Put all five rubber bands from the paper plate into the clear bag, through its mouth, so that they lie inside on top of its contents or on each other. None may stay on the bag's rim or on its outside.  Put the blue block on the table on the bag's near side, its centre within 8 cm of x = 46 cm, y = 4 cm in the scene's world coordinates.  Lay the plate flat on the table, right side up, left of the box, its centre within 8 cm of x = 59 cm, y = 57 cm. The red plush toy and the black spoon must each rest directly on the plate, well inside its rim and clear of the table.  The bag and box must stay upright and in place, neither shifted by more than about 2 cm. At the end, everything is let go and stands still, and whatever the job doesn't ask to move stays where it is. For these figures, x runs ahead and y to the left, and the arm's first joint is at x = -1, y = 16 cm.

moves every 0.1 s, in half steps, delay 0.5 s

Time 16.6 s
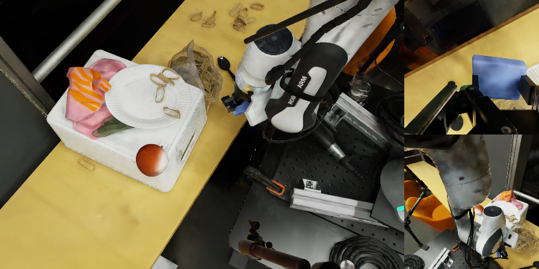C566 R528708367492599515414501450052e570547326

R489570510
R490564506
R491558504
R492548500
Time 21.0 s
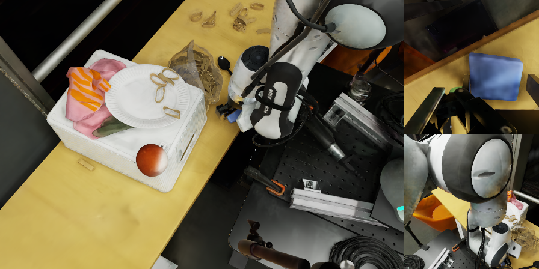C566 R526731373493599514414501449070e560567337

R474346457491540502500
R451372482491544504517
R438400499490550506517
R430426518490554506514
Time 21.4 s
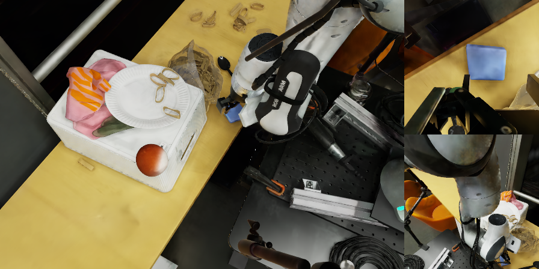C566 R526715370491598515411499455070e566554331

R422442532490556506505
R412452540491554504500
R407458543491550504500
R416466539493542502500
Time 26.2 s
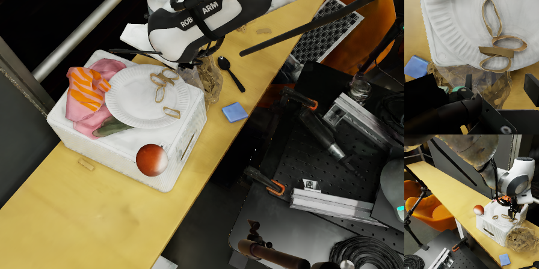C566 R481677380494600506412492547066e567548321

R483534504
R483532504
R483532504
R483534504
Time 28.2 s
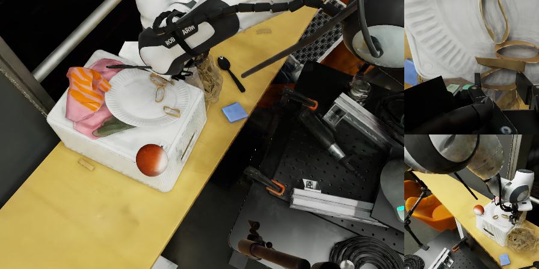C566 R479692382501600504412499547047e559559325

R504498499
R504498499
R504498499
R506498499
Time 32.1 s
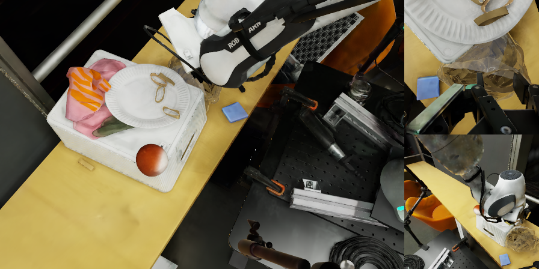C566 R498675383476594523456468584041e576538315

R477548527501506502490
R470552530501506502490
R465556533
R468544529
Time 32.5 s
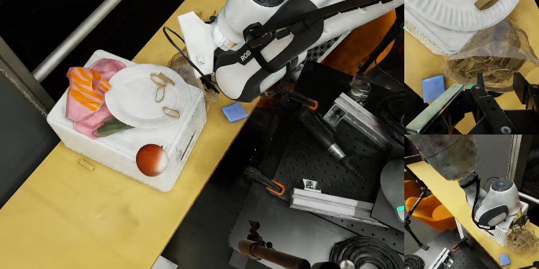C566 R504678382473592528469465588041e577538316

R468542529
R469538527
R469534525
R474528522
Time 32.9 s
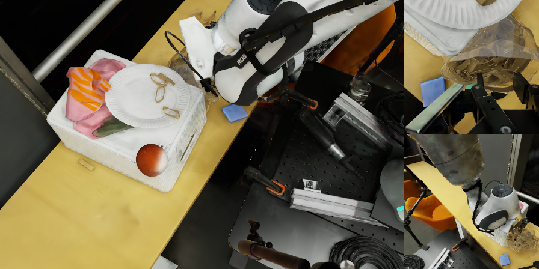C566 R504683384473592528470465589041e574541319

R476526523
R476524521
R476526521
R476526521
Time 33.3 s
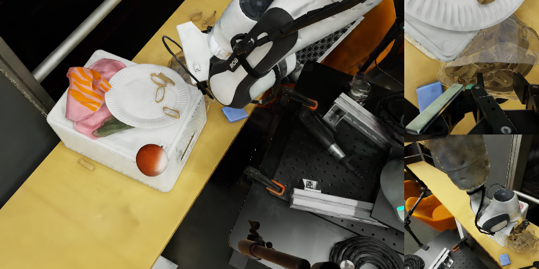C566 R502688385474592528471465589041e571545323

R476528521
R478524521
R479518520501502502514
R481514518501502502510
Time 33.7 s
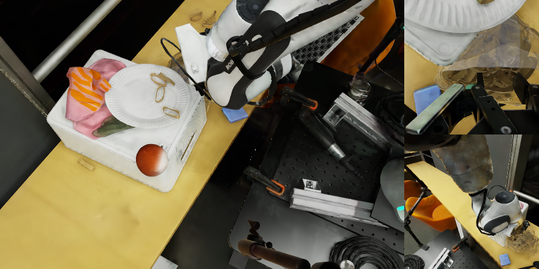C566 R502691386474592528471465589041e569547324

R482510516501502502510
R482510514
R483510512
R487510511
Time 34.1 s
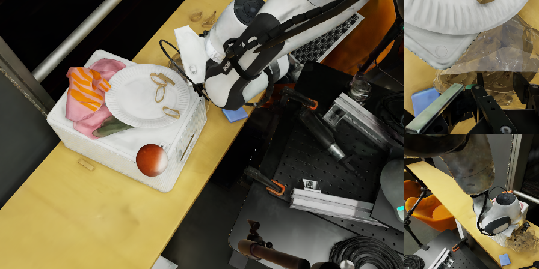C566 R501693387474592528471465589041e568549326

R492508508
R495504505
hold
hold
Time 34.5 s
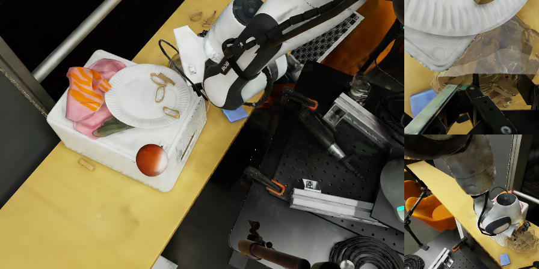C566 R500694388473592529472464589050e567550326

hold
R503498497
R503498497
R503498497
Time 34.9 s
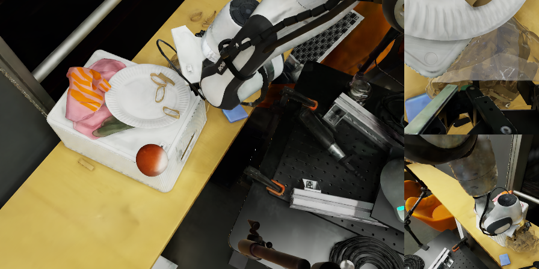C566 R498695389473592529472464589050e566552327

R503498497
R502498499
R502498499
R502498499
R502498499
R502498499
R502498499
R502498499
R502498499
R502498499
R511474490
R516450483
R523426475
R528410470
R534402463
R537400458
R521410456494492492523
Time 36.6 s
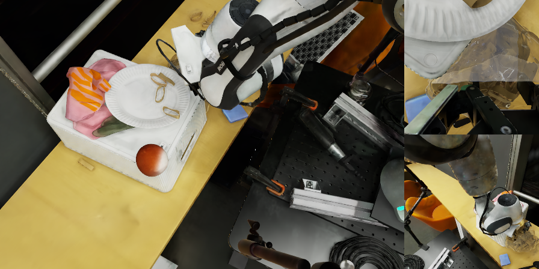C566 R498695389473592529473464589050e566551326

R505420454495484488523
R471454460495470480520
R445484470498462475511
R428508484499456471500
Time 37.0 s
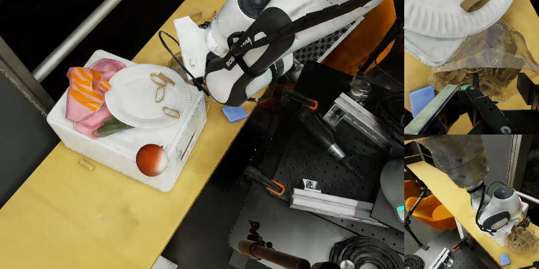C566 R501683387472591531473461588050e571543319

R422518500503454470500
R435520513506464475500
R438522516506466477500
R443524513505470479500
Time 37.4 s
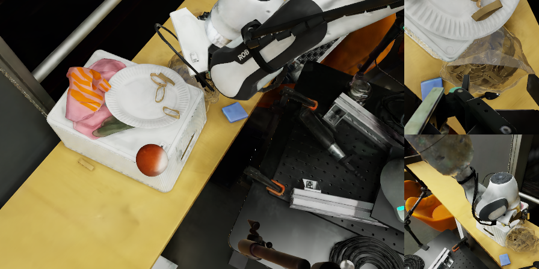C566 R500673380474593527464465586073e578537311

R446522511505470481500
R452520513504474483500
R461516515504478484500
R467514517503480486500
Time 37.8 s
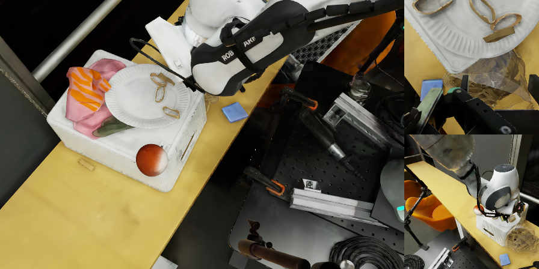C566 R491673377480596521445471579074e575539310

R471514518503482486500
R473512516503482486500
R473512516503482486500
R472514514503482486500
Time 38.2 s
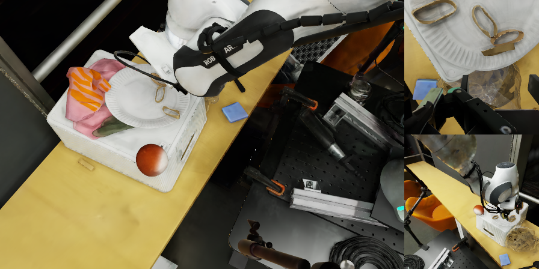C566 R485675375484597520435475572074e570542310

R478512515503486488500
R484512517504488491500
R488510516504490493500
R492508517504492493500
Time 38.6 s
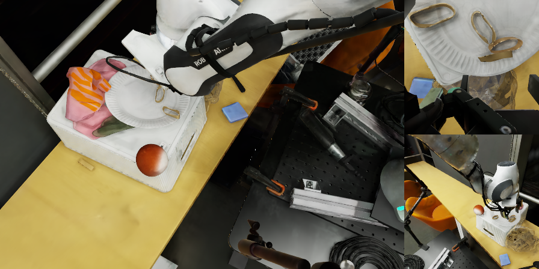C566 R482676375486597519430477568074e568545310

R492508515503492495500
R494506515503492495500
R495506513501494494500
R496506509
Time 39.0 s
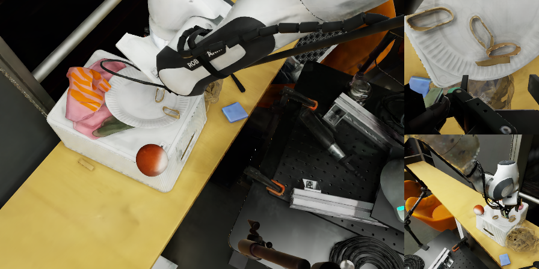C566 R480677375488597519427478565074e566546310

R497504505
hold
hold
hold
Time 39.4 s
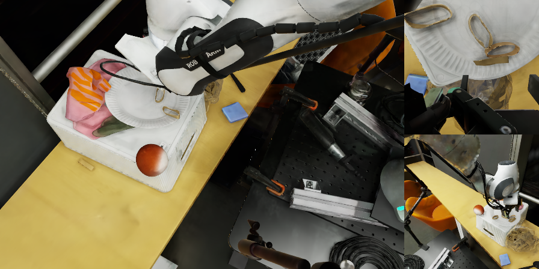C566 R479677376489597520426478564074e566547310

R501498496
R502498499
R502498499
hold
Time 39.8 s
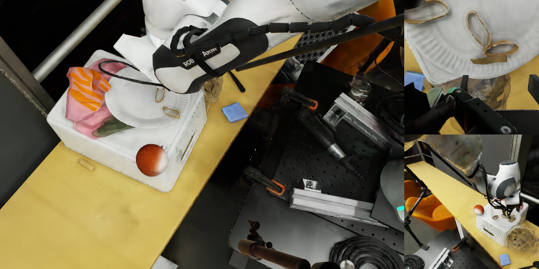C566 R479678377490598520424480562074e565548311

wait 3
R498514500496504493500
R494530499491508486500
R487546503487510478500
R478554507487512478500
R475552510490512483500
R475552510494510490500
R476548506497508495500
R479542503498508500500
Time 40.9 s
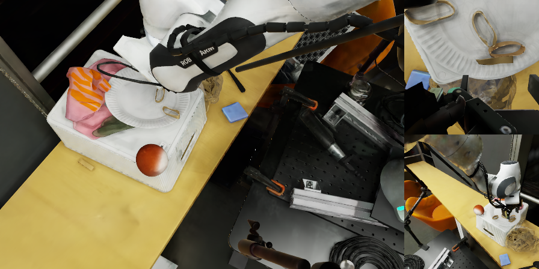C566 R480679376494598518424484563074e564549311

R482536500498508501500
R484532498498508501500
R486530499498508501500
R488530499497506503500
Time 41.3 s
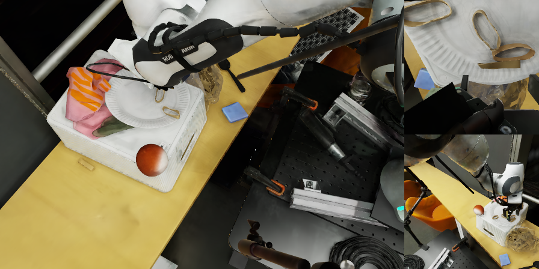C566 R479684377505599512425496566074e559555314

R488528499497506503500
R488522499499506504481
R486516499499506504481
R484514498499506504485
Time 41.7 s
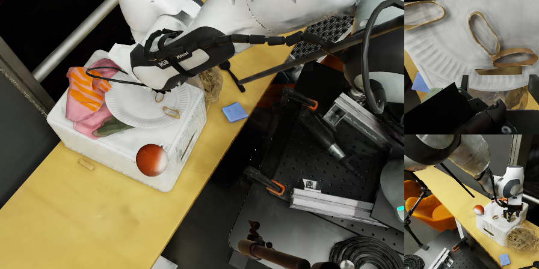C566 R478689378507599512425497566074e557559315

R484512496499506504494
R486512497499506504500
R488512497499504504500
R492508500
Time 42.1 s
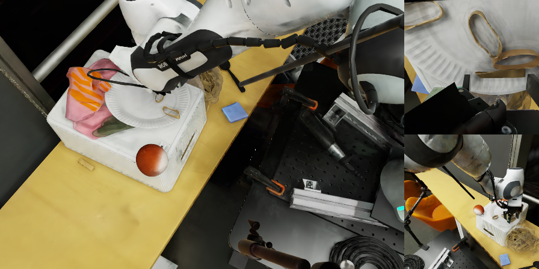C566 R479691378508599512425498566066e556560315

R494504501
R495502503
hold
hold
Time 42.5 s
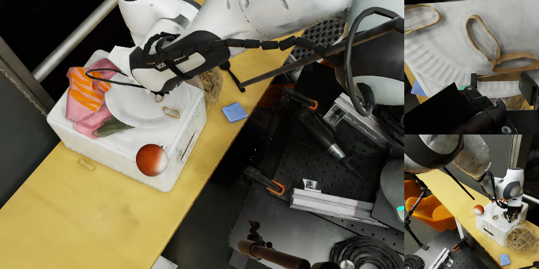C566 R478692378507599511426498567055e555561315

R500498500500500500494
R502498500500500500494
hold
hold
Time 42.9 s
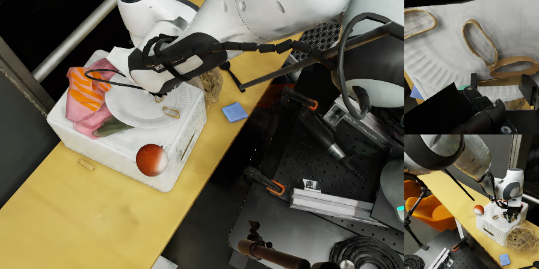C566 R477693378506599511427497568055e555562315

hold
hold
hold
hold
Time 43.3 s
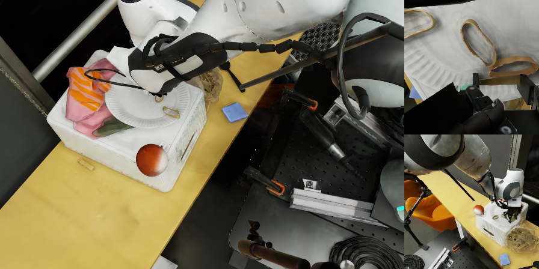C566 R477693378506599511427497568050e555562315

hold
hold
R502498499500500500484
R502498499500500500484
R502498499500500500484
R502500499
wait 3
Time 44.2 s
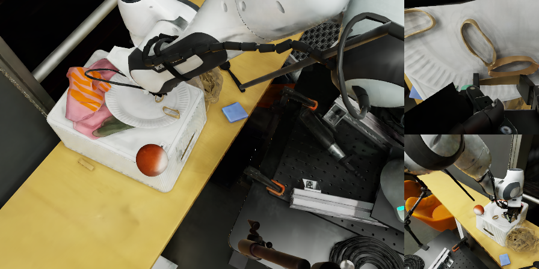C566 R477693378506599511427497568050e555562315

hold
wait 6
R501470496
R499442494
R510416494502508507490
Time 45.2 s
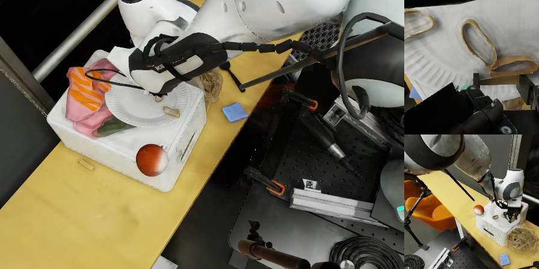C566 R477693378506599511427497568049e555562315

R526402494505516512490
R549406500510526519490
R565416503513532524490
R583438504512534528490
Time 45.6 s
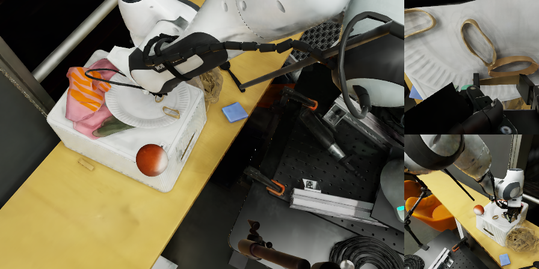C566 R476692378505599511427496568049e556561315

R594456504511536530490
R604474505511536530490
R608484506511536531490
R580490501507526522490
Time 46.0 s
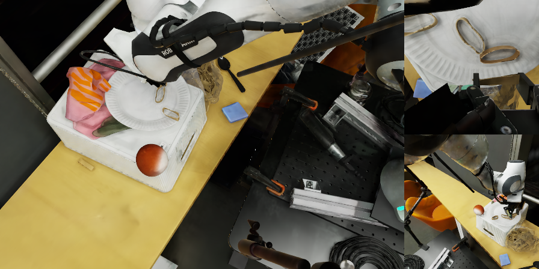C566 R477680379498599513434489574049e561553313

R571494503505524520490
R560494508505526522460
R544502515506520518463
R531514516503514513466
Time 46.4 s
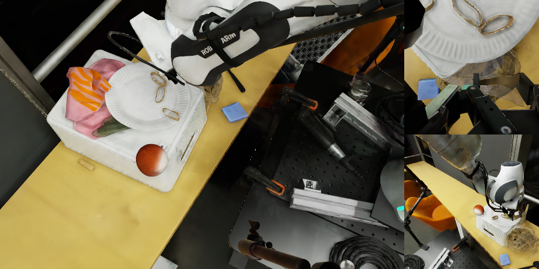C566 R489674381486597522451474583049e570542311

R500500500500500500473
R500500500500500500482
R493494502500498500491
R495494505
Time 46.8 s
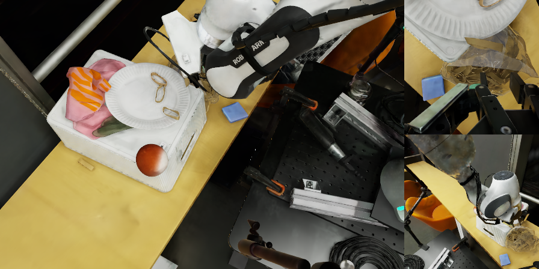C566 R501675382479594528465466587030e575538310

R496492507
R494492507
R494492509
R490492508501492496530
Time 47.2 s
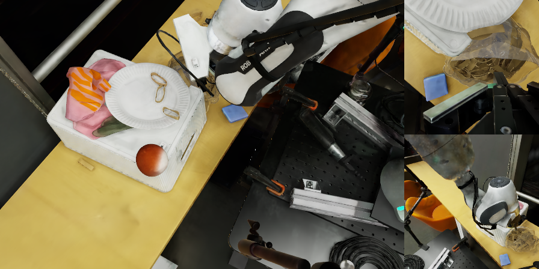C566 R504677381477593529468465588000e576538311

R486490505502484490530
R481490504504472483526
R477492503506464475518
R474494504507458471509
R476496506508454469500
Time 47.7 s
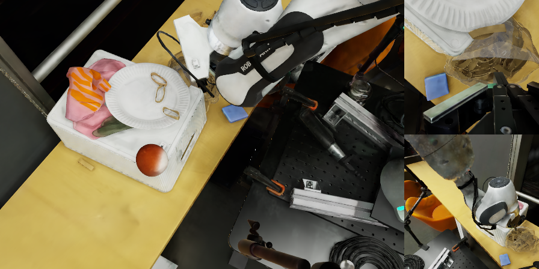C566 R504678381478593529468465588001e576538311

R477498511510454467500
R476502515510454465500
R475502517512454466500
R473504516513452464500
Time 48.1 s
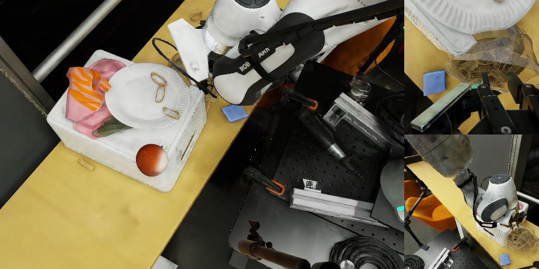C566 R502676380480594527456466583030e576538310

R475504517513452464500
R475504519513452464500
R475502519513454464500
R475502519515454464500
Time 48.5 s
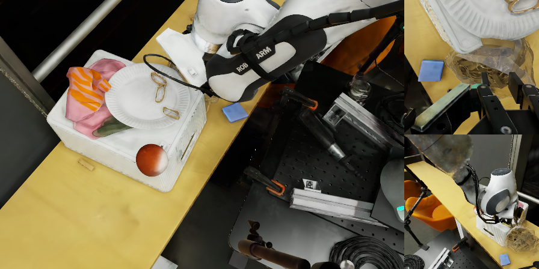C566 R499675378486596526435472570030e575538308

R475502519515452464500
R475502519515452464500
R475502519513452464500
R475502519513452464500
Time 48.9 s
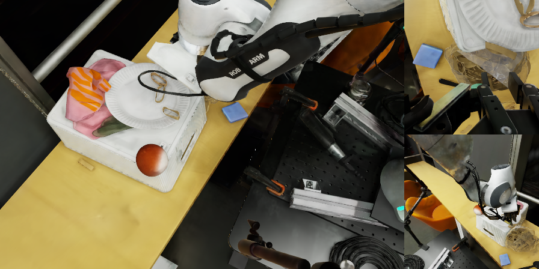C566 R496675377493596526417480552030e573540307

R473502516513452464500
R472504514513452464500
R472504514515454464500
R472504514514454466500
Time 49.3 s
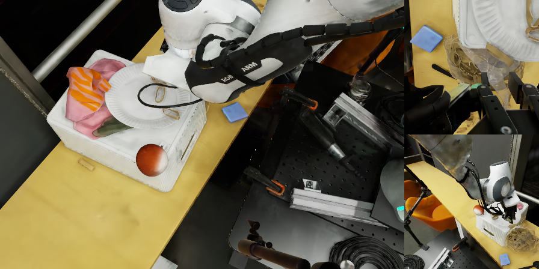C566 R493675376500595530406490532030e571542306

R478504515513466472500
R480504516511466472500
R480502516511464470500
R482502516510470476500
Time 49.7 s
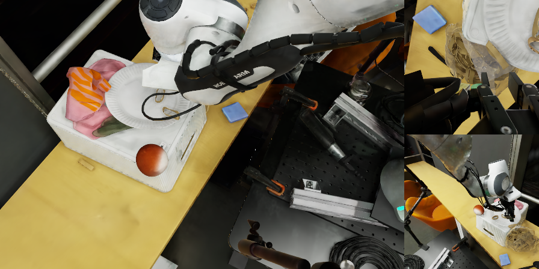C566 R490674376506594534400503509030e568544305

R482502514512474478500
R484504515512476478500
R488504516511482482500
R490504514510488486500
